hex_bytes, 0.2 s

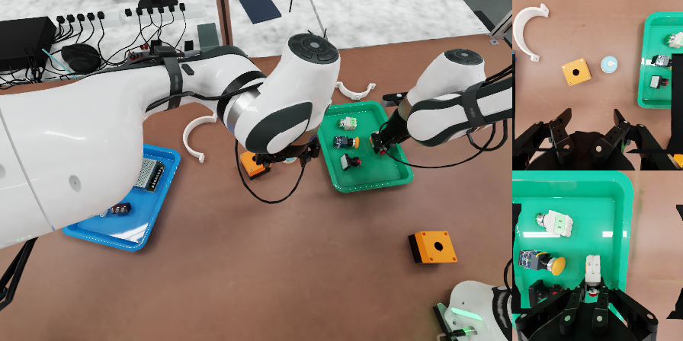R 414 695 405, 1 100 -3, 98 0 18, 28. L 68 558 273, 0 100 -1, 99 1 14, 89. Camera 723, -1 91 42, 100 1 0

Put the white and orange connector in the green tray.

8028047FD80680A8017A77FB8007FC800800800005
